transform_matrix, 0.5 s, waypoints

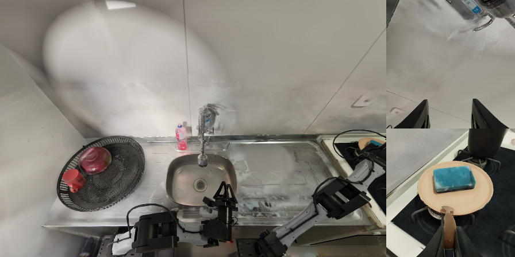R 356 -907 343, 47 -78 -42, -85 -52 0, 11. L 206 -159 328, 98 -16 13, 0 62 78, 39. Camera -59 -40 1013, 66 3 -75, 0 -100 -3
right matrix: 0.220 -0.855 0.470 0.356 -0.354 -0.519 -0.778 -0.907 0.909 0.005 -0.417 0.343; gripper: 0.011
left matrix: 0.203 -0.001 0.979 0.206 0.769 0.620 -0.159 -0.159 -0.607 0.785 0.126 0.328; gripper: 0.039

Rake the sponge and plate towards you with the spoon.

right matrix: 0.257 -0.850 0.460 0.355 -0.401 -0.527 -0.750 -0.894 0.880 0.008 -0.476 0.339; gripper: 0.000
left matrix: 0.202 -0.001 0.979 0.206 0.769 0.620 -0.158 -0.159 -0.607 0.785 0.126 0.328; gripper: 0.040
